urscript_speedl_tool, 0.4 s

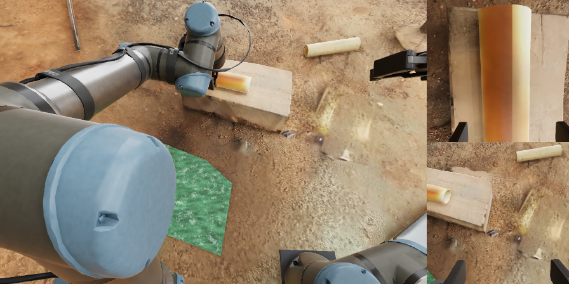R 331 334 285, 0 88 48, 100 0 0, 88. L 1 623 551, 9 93 35, 25 -37 90, 87. Camera 834, -2 91 42, 100 2 0

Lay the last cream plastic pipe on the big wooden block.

speedl(in_tool([0.000, 0.000, 0.000, 0.00, 0.00, 0.00]), a=5) # right
rq_move(0) # right
speedl(in_tool([0.032, 0.002, -0.013, 0.00, 0.00, 0.00]), a=5) # left
rq_move(0) # left
